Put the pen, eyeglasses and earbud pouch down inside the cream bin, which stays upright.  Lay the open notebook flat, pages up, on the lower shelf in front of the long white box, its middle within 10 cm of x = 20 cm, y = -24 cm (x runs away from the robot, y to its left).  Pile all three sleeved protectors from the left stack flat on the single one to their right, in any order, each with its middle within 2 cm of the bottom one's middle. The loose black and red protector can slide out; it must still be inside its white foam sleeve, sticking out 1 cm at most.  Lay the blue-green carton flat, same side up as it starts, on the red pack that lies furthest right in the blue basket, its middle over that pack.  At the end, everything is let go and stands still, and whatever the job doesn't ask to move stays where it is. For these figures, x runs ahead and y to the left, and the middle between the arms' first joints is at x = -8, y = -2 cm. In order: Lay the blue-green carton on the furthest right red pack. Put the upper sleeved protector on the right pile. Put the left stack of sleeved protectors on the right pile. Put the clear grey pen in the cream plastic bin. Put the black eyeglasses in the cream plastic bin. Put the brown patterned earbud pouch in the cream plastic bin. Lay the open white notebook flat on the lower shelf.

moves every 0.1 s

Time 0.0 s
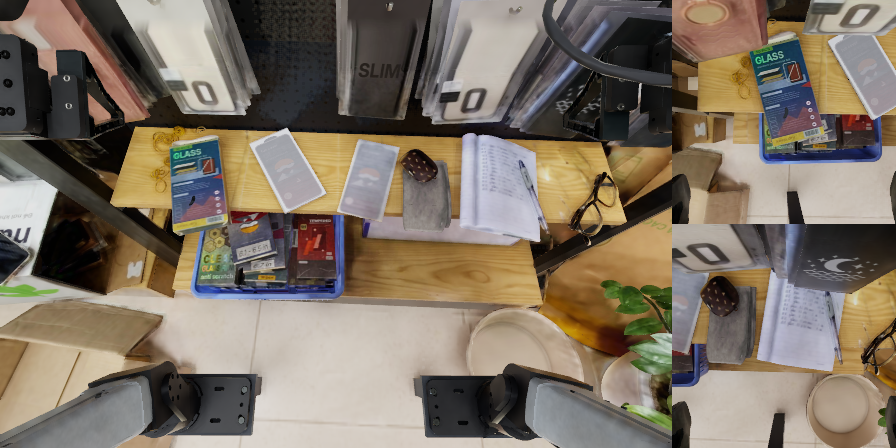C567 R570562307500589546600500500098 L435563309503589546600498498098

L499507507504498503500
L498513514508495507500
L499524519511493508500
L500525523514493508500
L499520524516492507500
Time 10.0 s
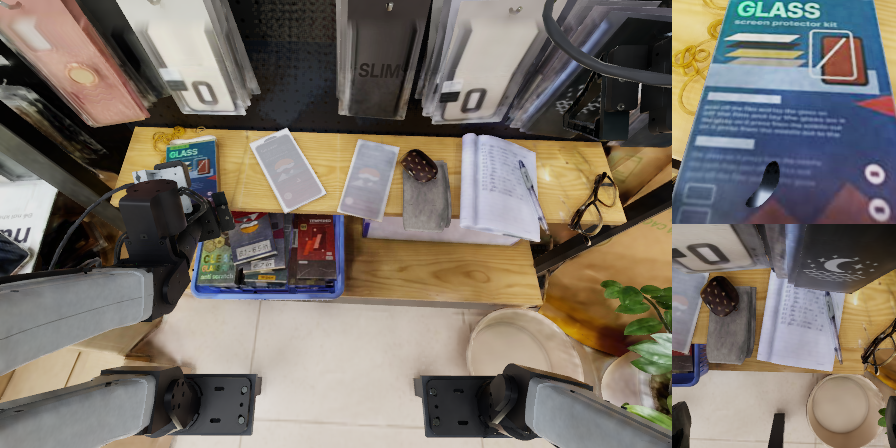C567 R570562307500589546600500500098 L435632321481562576597501524098

L504499501500502499494
L504499501500502499488
L504499501500502499488
L505499501500502499488
L505499501500502499494
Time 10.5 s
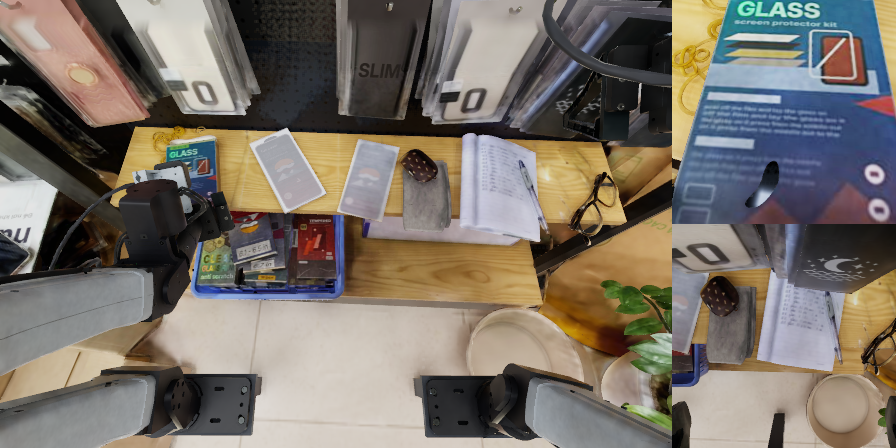C567 R570562307500589546600500500098 L435632321481562576597501524095

L504499501500502499494
L504479507504502499494
L505459513509502499504
L504452508508502499500
L503449506509501499500
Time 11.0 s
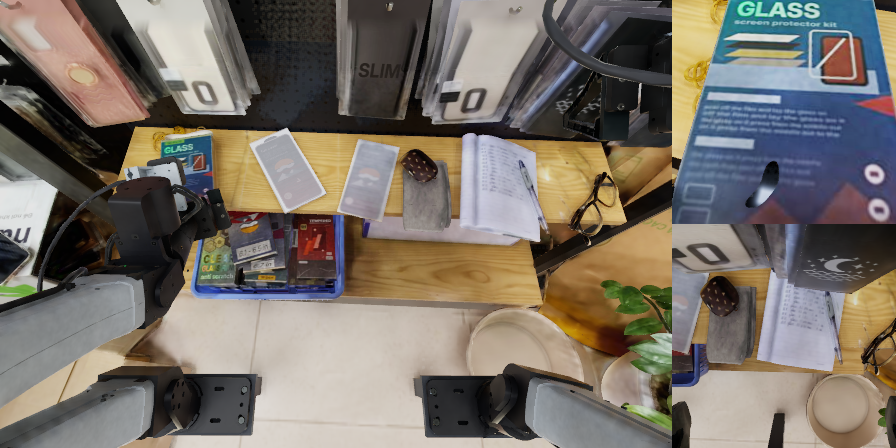C567 R570562307500589546600500500098 L435626320481560578597500524095

L503460502506501499500
L503473497503501499500
L503481497
L503481499
L503485501502501500500
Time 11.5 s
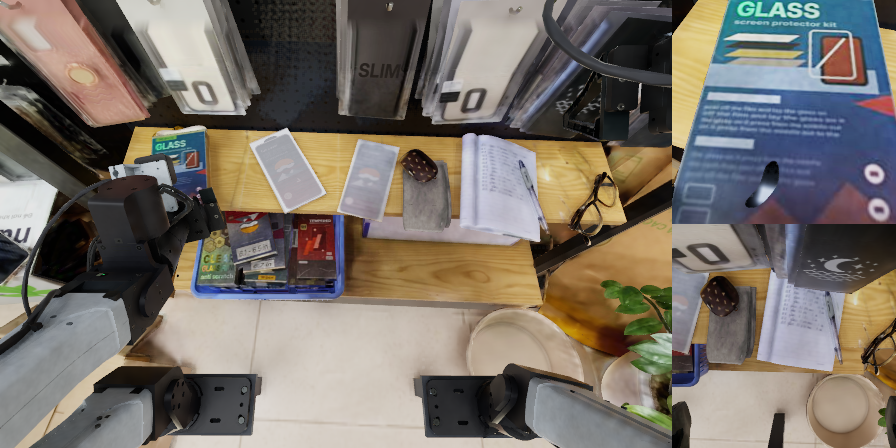C567 R570562307500589546600500500098 L435622317481560577597501524095

L502489502502501500500
L501493502501501500500
L501493503
L501495503501501500500
L501497502
L501499501500500500500
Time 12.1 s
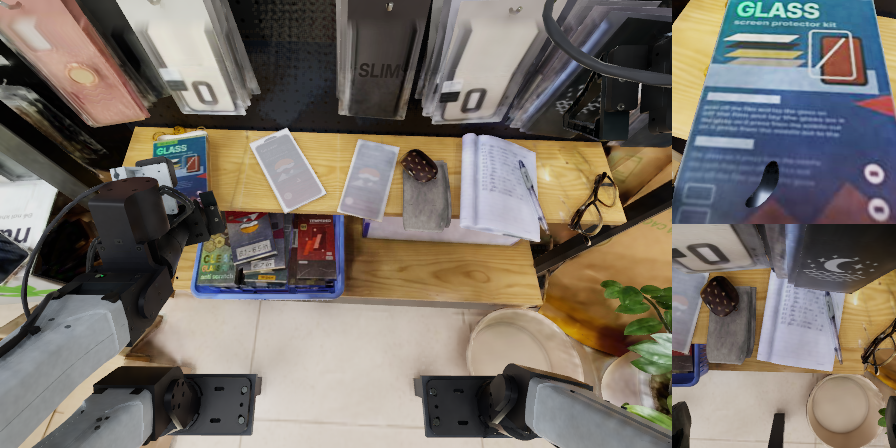C567 R570562307500589546600500500098 L435623316481562576597501524095

L500500500
L500498501
L500496502
L500495503
L500494503
L501494503
L501494503
L500494504
L500494504
L501494504
L501494503
L500494504
L500493504
L501494504
L505488495502501499500
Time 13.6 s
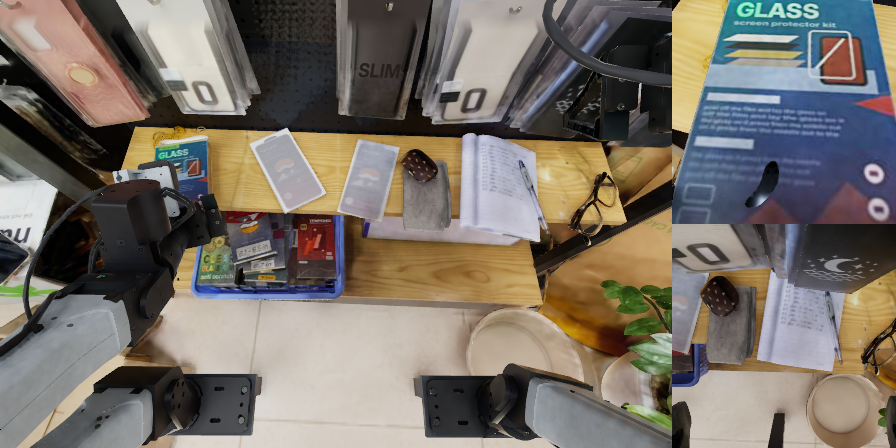C567 R570562307500589546600500500098 L435624315480564574597502524095

L510482486502501498500
L521474481502503498500
L530471480502504497500
L531477480499504497500
L531481480497504496500
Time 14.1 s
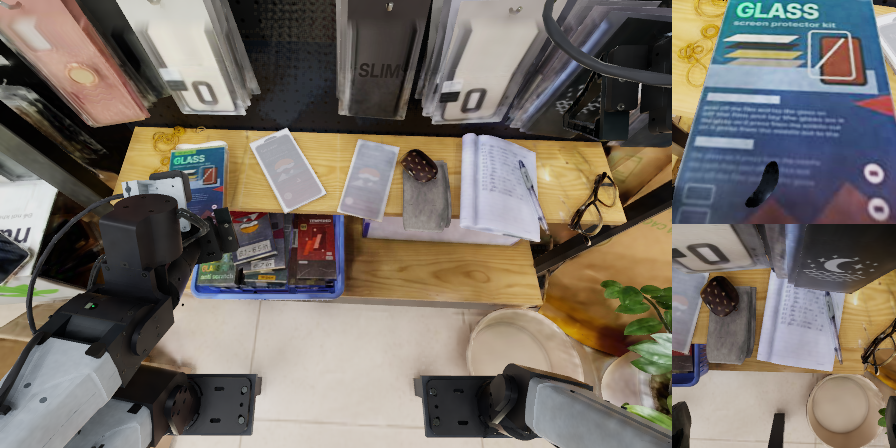C567 R570562307500589546600500500098 L445619307488565575599500516095

L531477483497503496500
L535475484498504495500
L526476489500502495500
L525480487498501496500
L527483484496501497500
